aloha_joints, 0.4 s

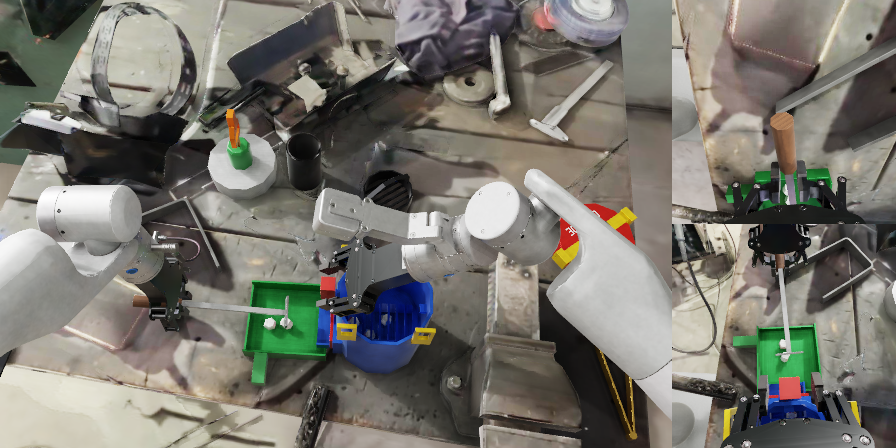R joints 86 18 -79 -75 49 40 54, 446 138 177, -7 70 -71, 99 10 0, 41. L joints -126 57 140 -88 144 -20 69, 424 347 84, 1 -13 -99, 100 10 0, 15. Camera 169 87 879, 46 7 -89, 16 -99 0
[-2.200, 0.990, 2.448, -1.537, 2.514, -0.352, 1.198, 0.22, 1.501, 0.316, -1.377, -1.316, 0.850, 0.699, 0.950, 0.58]

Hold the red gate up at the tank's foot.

[-2.200, 0.990, 2.448, -1.537, 2.514, -0.352, 1.198, 0.00, 1.498, 0.314, -1.380, -1.315, 0.848, 0.692, 0.952, 0.00]
